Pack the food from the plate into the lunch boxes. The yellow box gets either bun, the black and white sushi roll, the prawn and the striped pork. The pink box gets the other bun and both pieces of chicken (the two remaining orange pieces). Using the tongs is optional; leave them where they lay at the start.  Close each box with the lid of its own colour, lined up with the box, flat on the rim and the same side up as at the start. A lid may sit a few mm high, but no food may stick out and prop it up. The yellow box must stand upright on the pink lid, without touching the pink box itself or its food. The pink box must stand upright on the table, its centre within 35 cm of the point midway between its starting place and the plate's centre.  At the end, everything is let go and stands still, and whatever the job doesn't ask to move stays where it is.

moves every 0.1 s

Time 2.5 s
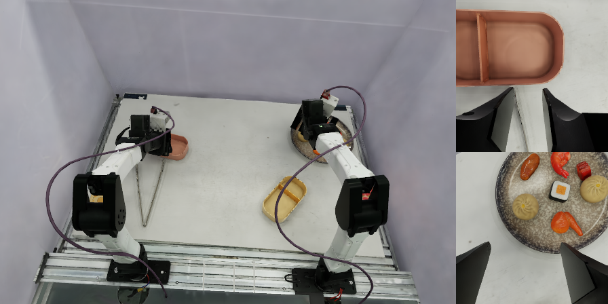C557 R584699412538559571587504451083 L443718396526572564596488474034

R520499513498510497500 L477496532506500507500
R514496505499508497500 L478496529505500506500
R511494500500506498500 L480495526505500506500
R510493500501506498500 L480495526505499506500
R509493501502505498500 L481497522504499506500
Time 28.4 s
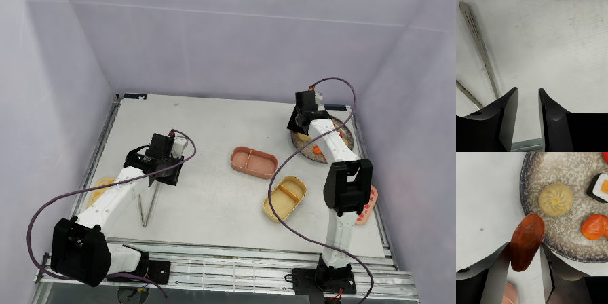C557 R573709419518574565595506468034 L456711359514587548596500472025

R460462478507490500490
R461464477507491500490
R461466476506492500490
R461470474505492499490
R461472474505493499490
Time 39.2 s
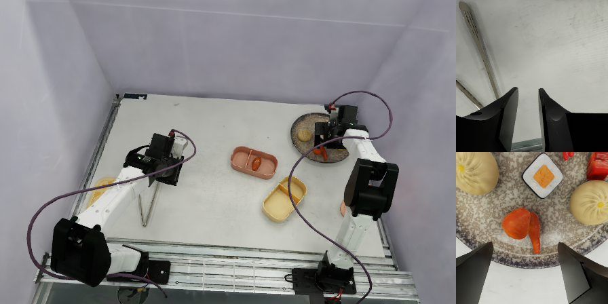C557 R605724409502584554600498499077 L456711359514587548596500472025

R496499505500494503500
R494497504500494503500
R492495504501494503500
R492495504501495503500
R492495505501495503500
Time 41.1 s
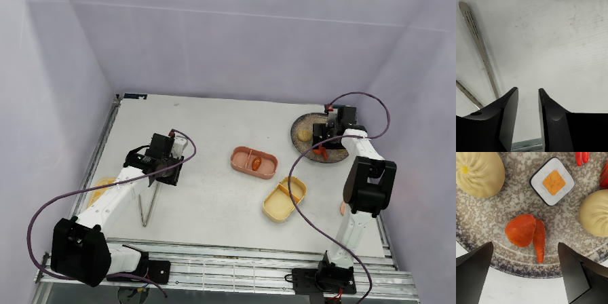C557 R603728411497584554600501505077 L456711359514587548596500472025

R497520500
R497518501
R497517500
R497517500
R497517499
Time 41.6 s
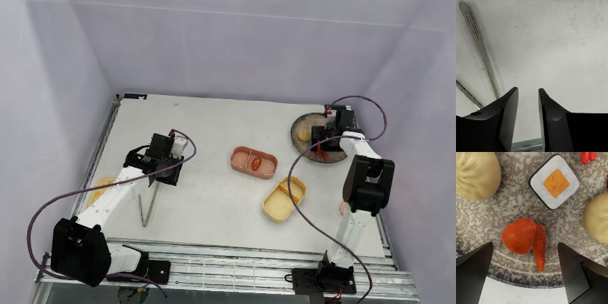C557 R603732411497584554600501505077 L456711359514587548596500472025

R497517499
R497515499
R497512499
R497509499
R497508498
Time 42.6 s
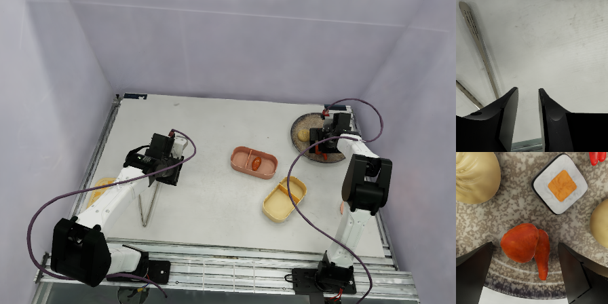C557 R602736412497583555600500505077 L456711359514587548596500472025

R499503497
R499503497
R499503496
R499503496
R499503496
R499503496
R499503496
R499503496
R499503497499501501460
R499503496499501501460
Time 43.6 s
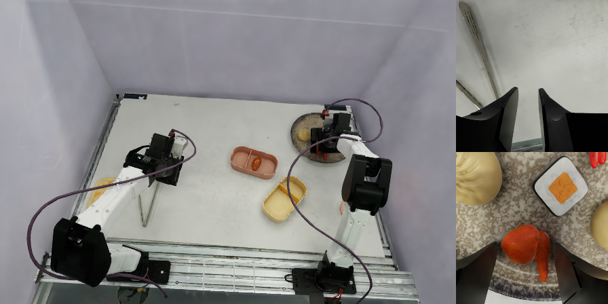C557 R602735412497583556600500506059 L456711359514587548596500472025

R500503496498501501460
R501503495497501501469
R501503495497501501469
R501503495497501501469
R501495495
R501487495
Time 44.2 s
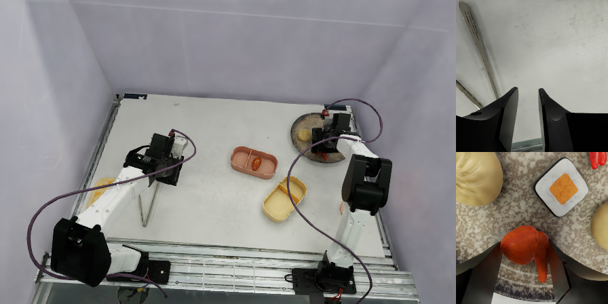C557 R602735412497583556600500506053 L456711359514587548596500472025

R501473495
R502458497
R495447497500505501490
R489438498502509501490
R479435498504514502490
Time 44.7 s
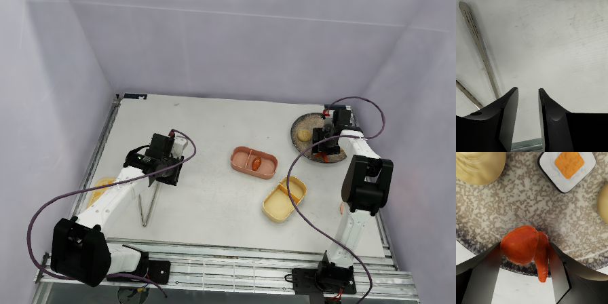C557 R600732406497589546600503501053 L456711359514587548596500472025

R470433498506516502490
R466435499507518502490
R466438498508520502490
R467442498508522502490
R468443497509523502490
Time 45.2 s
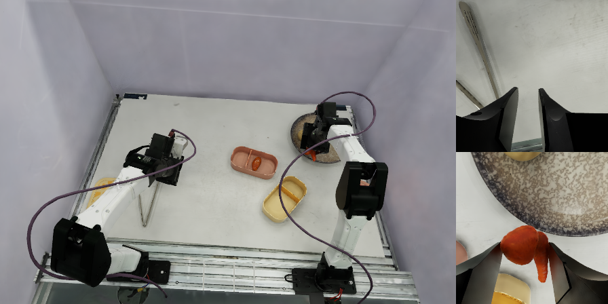C557 R585721401503591541598505482053 L456711359514587548596500472025

R467443498509524501490
R467443498510525501490
R467444498511526500490
R467447496511526500490
R467449495511527499490
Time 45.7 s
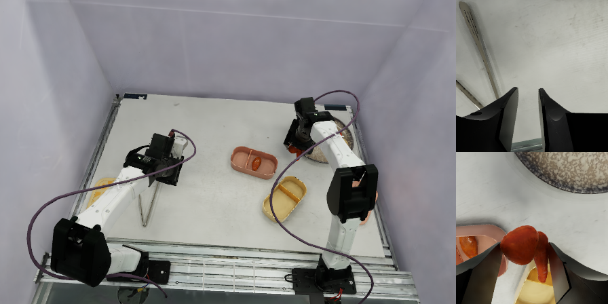C557 R569713396513592538591504459053 L456711359514587548596500472025

R467451495511528499490
R467458494511529498490
R467469493509529497490
R471489492507530495490
R474506492505531494490
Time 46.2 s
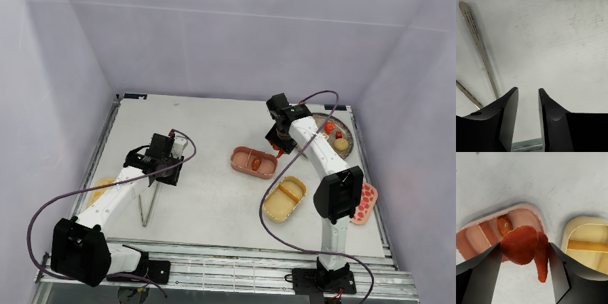C557 R552705391526589537577504436053 L456711359514587548596500472025

R483519494504531493490
R491520499506530493490
R499511505507524495490
R504506507508521495490
R505501510509518496490
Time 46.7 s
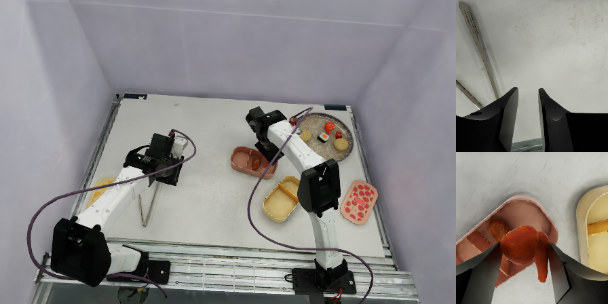C557 R546718388540588524555497417053 L456711359514587548596500472025

R504500510509515496490
R503500509508512496490
R502499509507510496490
R502495509506507496490
R502494510506505497490
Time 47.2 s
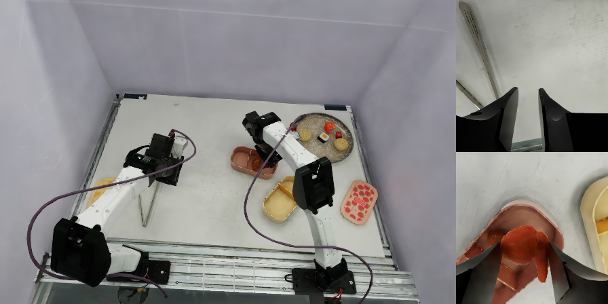C557 R547723388546587520544497410053 L456711359514587548596500472025

R503493509506503497490
R503494508506502497490
R503496508506501497490
R503496508505501497490
R503496508505500497490
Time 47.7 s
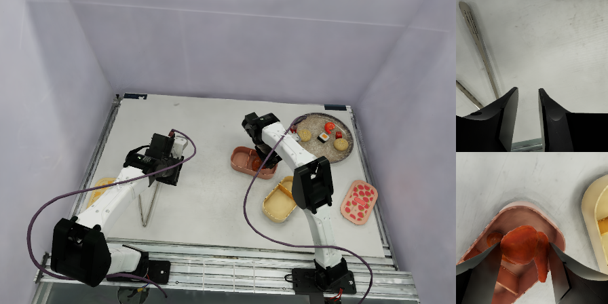C557 R547725388547586519541497409053 L456711359514587548596500472025

R502493509506500498490
R502493509506500498490
R502493509505500498490
R502491509506499498490
R502491509505499498490
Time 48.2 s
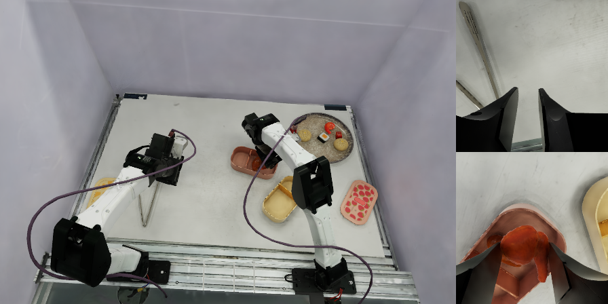C557 R547725388548585520541498409053 L456711359514587548596500472025

R501492508505499499490
R500492505503500500490
R499493503
R498494502
R498494501
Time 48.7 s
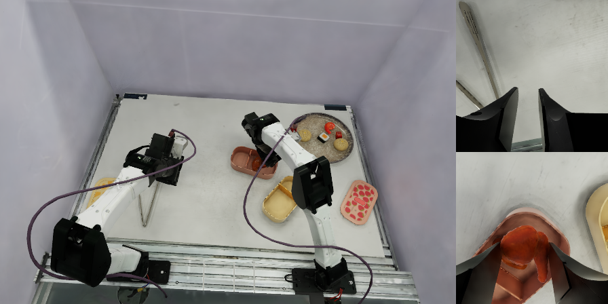C557 R548724390549584522541500409053 L456711359514587548596500472025

R499495501
R500497499
R500497499
R500498498
R500498498
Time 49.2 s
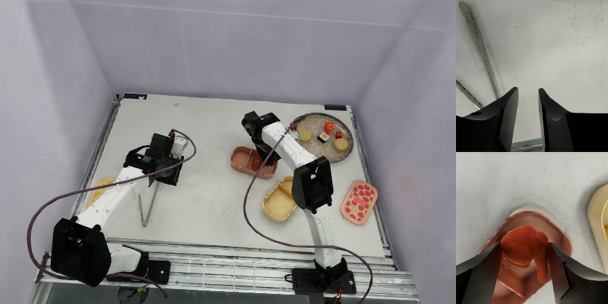C557 R547724390549584523541501409053 L456711359514587548596500472025

R501499498
R500499498
R500499498
R500499498
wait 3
R499502497
R499505495500499500490
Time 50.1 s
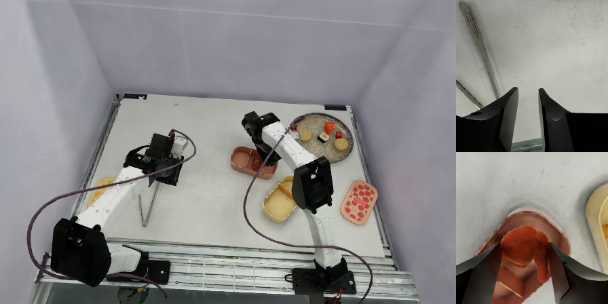C557 R547723390549584522541500409053 L456711359514587548596500472025

R499513495
R499520497
R498524501
R498521503
R498518504
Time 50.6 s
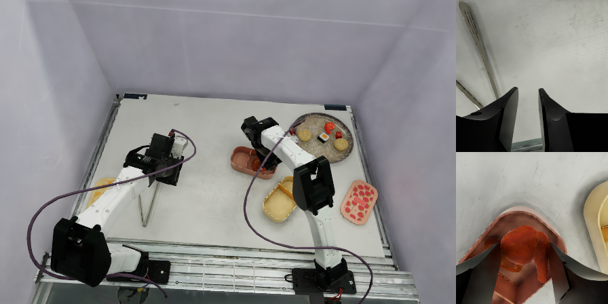C557 R548727388549584522542499409053 L456711359514587548596500472025

R498517504
R499519502
R499519502
R499518501
R499517502
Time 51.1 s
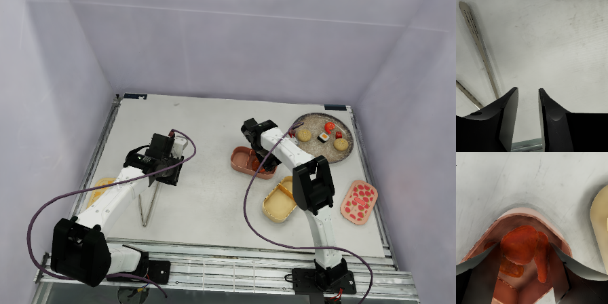C557 R547730388549584523542501409053 L456711359514587548596500472025

R499517501
R499516501
R500515500
R500514500
R500514500
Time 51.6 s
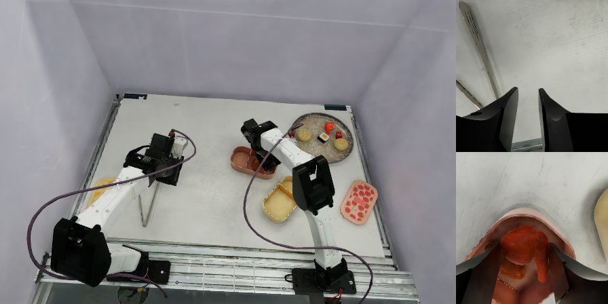C557 R547731389548584524542502409053 L456711359514587548596500472025

R500513499
R500513499
R501512499
R500510499
R500508500
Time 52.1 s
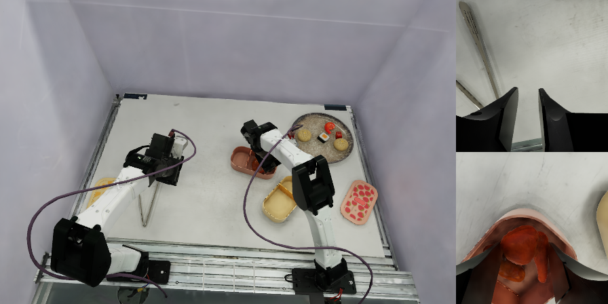C557 R547733389548584524542502409053 L456711359514587548596500472025

R500507499
R501507499
R501505499
R501503499
hold
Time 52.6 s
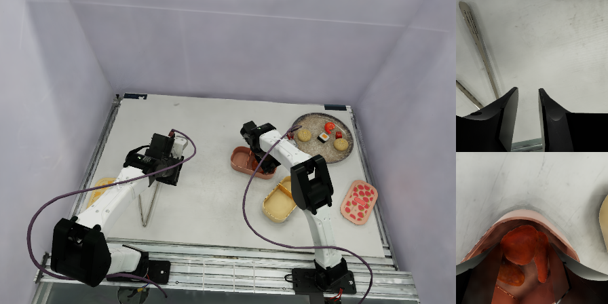C557 R547735389548584523542501409053 L456711359514587548596500472025

hold
hold
R501499499500500500514
R501499499500500500511
R500499500500500500510
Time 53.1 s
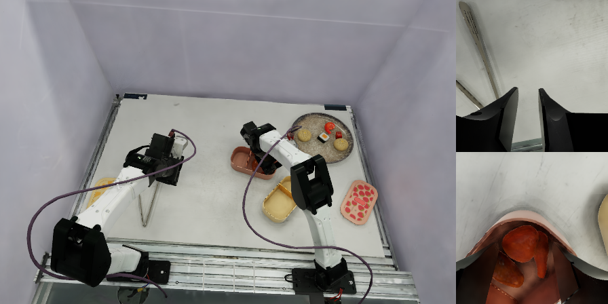C557 R547735388549584523542500409064 L456711359514587548596500472025

R500498501
R500498501
R500498501
R500492501
R500485501
R500471501
R501457501
R505448502501498500500
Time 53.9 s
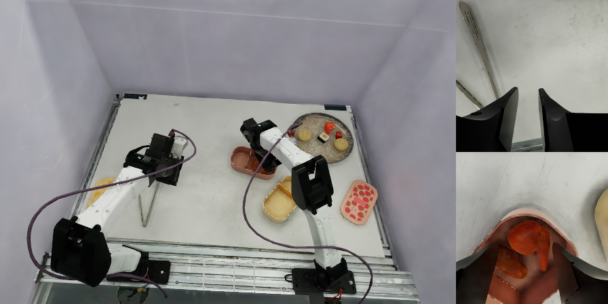C557 R547730390548584524542501409064 L456711359514587548596500472025

R510445501500496499500
R525453502499490498500
R536456505499485497500
R548463510500481497516
R552469516501479497516
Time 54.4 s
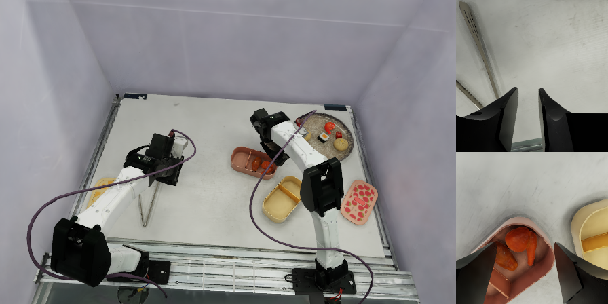C557 R556718390547584526552497415073 L456711359514587548596500472025

R549477521503477498512
R544481524503476498500
R541483525504475499500
R539482527505474501500
R539482527505473501500
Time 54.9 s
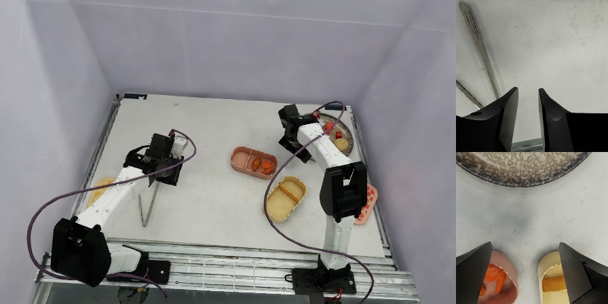C557 R575717393543584533570492429079 L456711359514587548596500472025

R539481528506473502500
R538481529506472502500
R537482529506472502500
R536482530507471502500
R536482530507471502500
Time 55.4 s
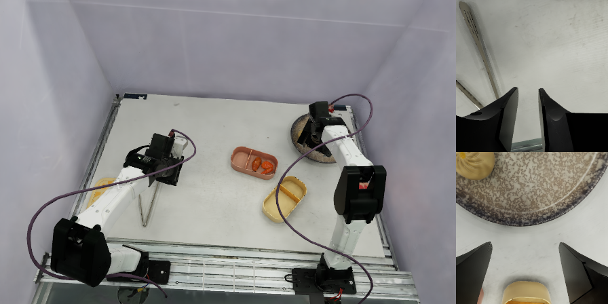C557 R593716400532585542586492449079 L456711359514587548596500472025

R536483530507471502500
R536483530507470502500
R536485533507470503500
R536487537508470503500
R535492539507469503500
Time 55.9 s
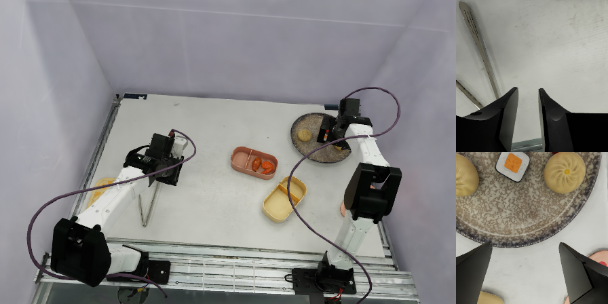C557 R609715406517585549596495474079 L456711359514587548596500472025

R534497537506469503500
R532500535505469503500
R527501530505471503500
R519500523504475502500
R512502518503478503500
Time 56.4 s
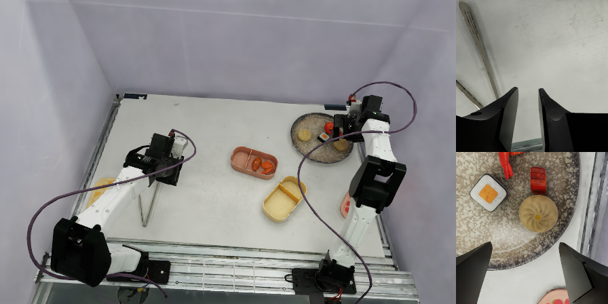C557 R623719415503585552600497500079 L456711359514587548596500472025

R507502516503480503500
R506502515504482503500
R506503512504485503500
R506501511504488503500
R506498512505489503500
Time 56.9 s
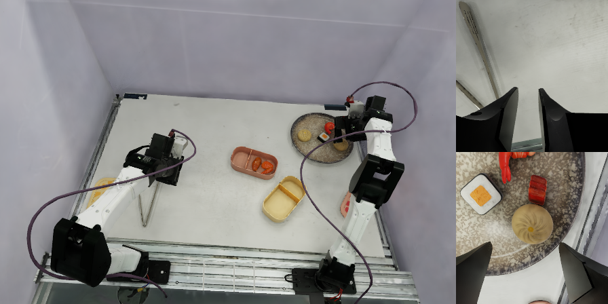C557 R625723417494586550599499515079 L456711359514587548596500472025

R504495512505491502500
R503496510505492502500
R502498509505492503500
R502500509505492503500
R502498509505493503500
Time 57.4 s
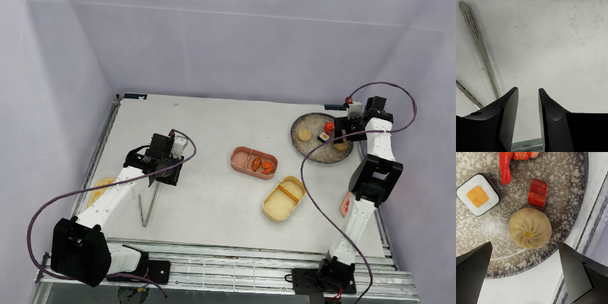C557 R626725418491587549598499520079 L456711359514587548596500472025

R502495509505494503500
R502492509506495503500
R501490509506496502500
R502491508506496502500
R502491508506497502500
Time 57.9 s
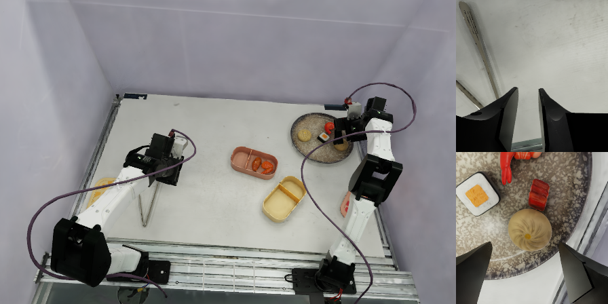C557 R626726418488587549597500523079 L456711359514587548596500472025

R502491508506497502500
R502492508505498501500
R501492508504499500500
R499494507503499500500
R499499504
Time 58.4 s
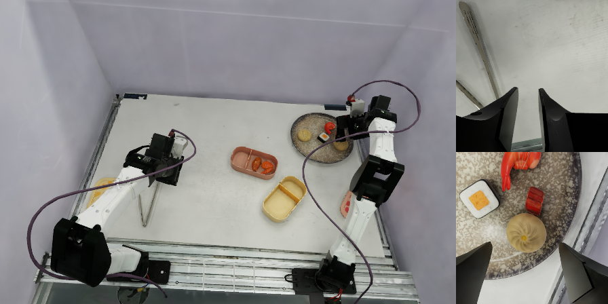C557 R627722420486584553597500525079 L456711359514587548596500472025

R498504500
R499506499
R499505499
R499505498
R499504498
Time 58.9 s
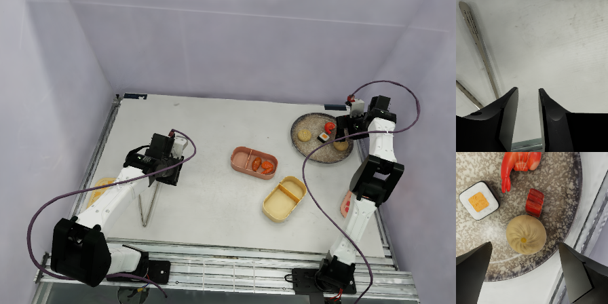C557 R627723421486584553597500525079 L456711359514587548596500472025

R499502498
hold
hold
hold
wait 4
R501498500
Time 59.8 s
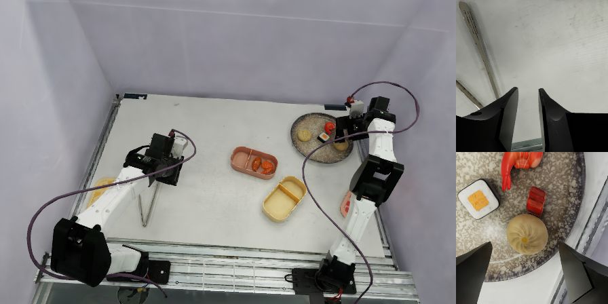C557 R627724420486584552597501525079 L456711359514587548596500472025

R501497500
R501497500
R499506501
R498513501
R498518501
R499514503
R500506506504500498500
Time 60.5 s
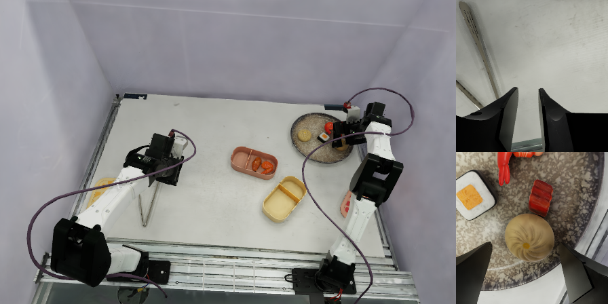C557 R626732419485585550597503525079 L456711359514587548596500472025

R500502508504500498500
R500501506504500498500
R500499506504500498500
R500500504503500498500
R501500502
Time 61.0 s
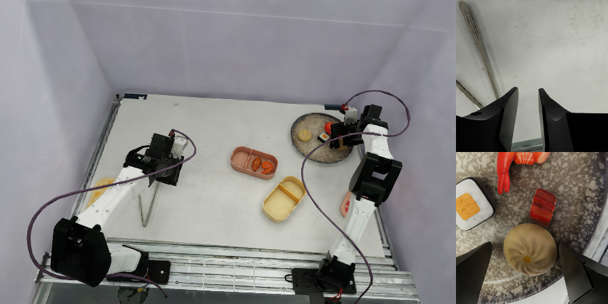C557 R625735420485584552597501526079 L456711359514587548596500472025

R502501501
R502501500
R502500499
R502500498
R502501498
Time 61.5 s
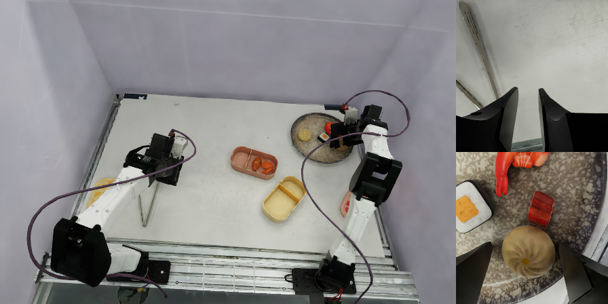C557 R626735421485583553597500526079 L456711359514587548596500472025

R501501498
R501501498
R501501498
R501500498
R501500498
R501500498
R501500498
R501500498
R501500498
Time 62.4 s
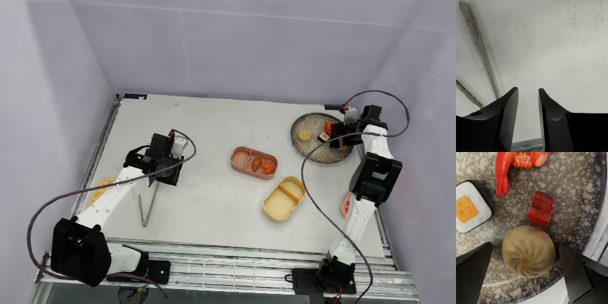C557 R626735421486583554597500526079 L456711359514587548596500472025

R501500498499501500462
R500500498499500501462
R499499499499500501473
R497498500500500502493
R497498501500499502493
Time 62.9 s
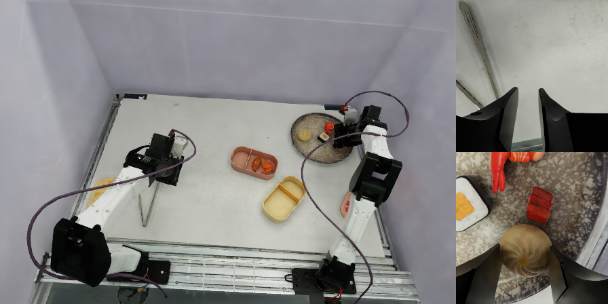C557 R626735420487584552597499525050 L456711359514587548596500472025

R498497502501500501493
R498492501
R497486501
R499471501
R500457501
R494447504503496500490
R487446504503493500490
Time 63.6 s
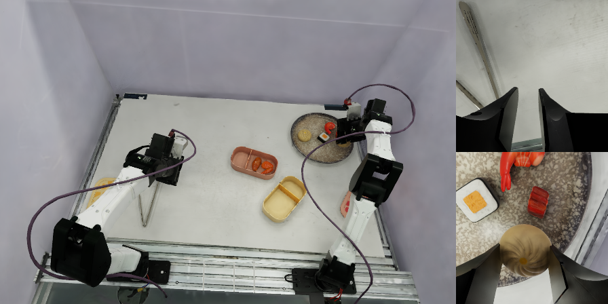C557 R626725420487584552597499525049 L456711359514587548596500472025

R473458498502489500490
R461469494501486500490
R450480491500483501490
R445478491501482500490
R447474493504482500490
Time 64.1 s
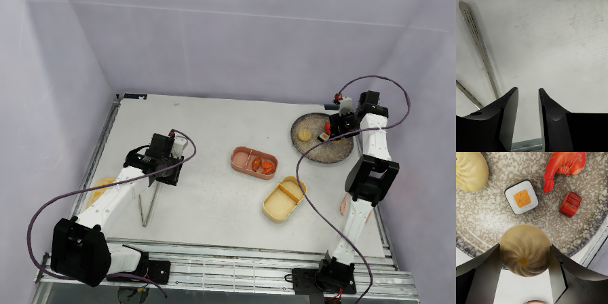C557 R613718417480586547593501537049 L456711359514587548596500472025

R450472493505483499490
R452474493506484500490
R452477493506484500490
R451480492505484500490
R451481494506484500490
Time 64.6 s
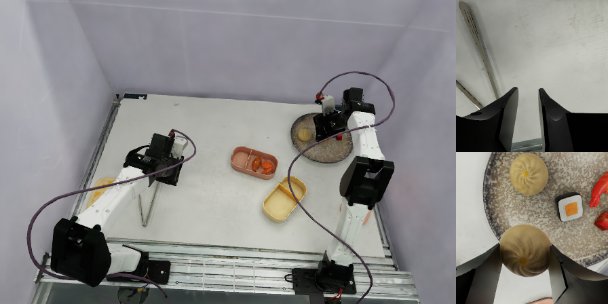C557 R595713413473586543585500552049 L456711359514587548596500472025

R451481494506484500490
R451482493506485500490
R451482493506485501490
R451483493506486501490
R451483493506486501490
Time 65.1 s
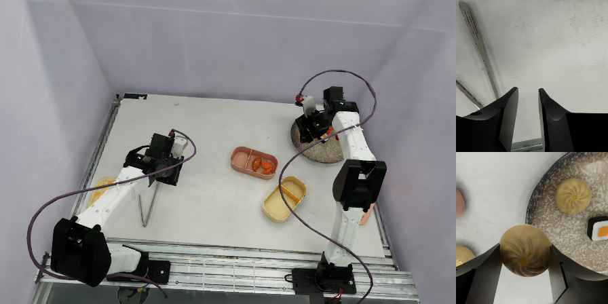C557 R578710408468586538576500565049 L456711359514587548596500472025

R450484492505486501490
R450485492505487501490
R451487491504487501490
R452488489504488501504
R453489488503488501490
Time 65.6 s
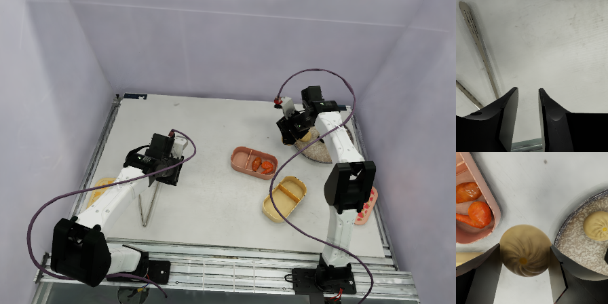C557 R559708405462586534566499575049 L456711359514587548596500472025

R453490488503489501493
R453491489503490501493
R453492490503490501493
R453493491503491501490
R453495492502492501490
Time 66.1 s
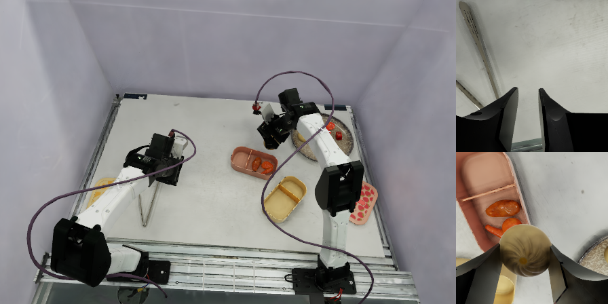C557 R541708399458587527554500584049 L456711359514587548596500472025

R453497495502493500490
R453502497502493500504
R454513497500494500500
R458524497499494499490
R463526499499495499490
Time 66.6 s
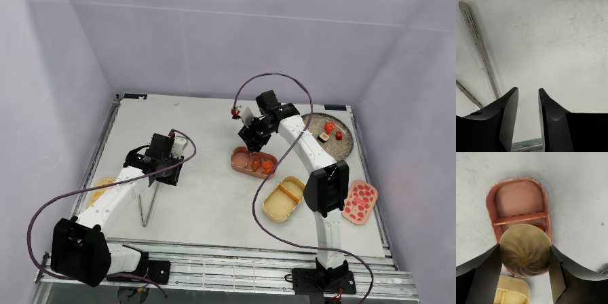C557 R525709394455587522545501589049 L456711359514587548596500472025

R471521503500496499490
R477518508502497500504
R483516510503498501500
R487517510503498501490
R487517510503498501490
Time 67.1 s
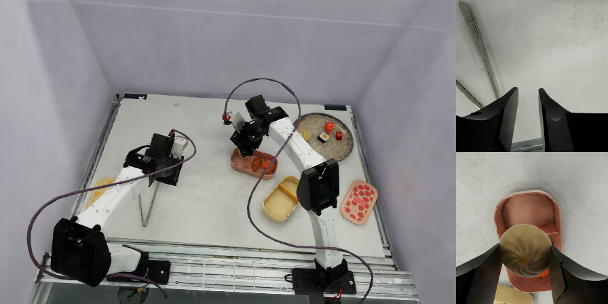C557 R519714394456588519542502591049 L456711359514587548596500472025

R488520508503498501490
R488522506502498500504
R489520506
R490518507502498501490
R492519507
